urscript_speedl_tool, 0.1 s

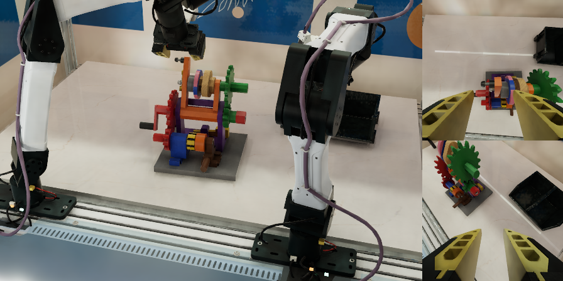R 209 528 1069, -35 76 55, 85 0 53, 33. L -68 500 1210, 12 83 55, 98 0 -21, 60. Camera 756, 0 52 85, 100 0 0

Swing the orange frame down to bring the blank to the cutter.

speedl(in_tool([0.000, 0.000, 0.000, 0.00, 0.00, 0.00]), a=5) # right
rq_move(162) # right
speedl(in_tool([-0.001, -0.006, 0.001, 0.00, 0.00, 0.00]), a=5) # left
rq_move(91) # left
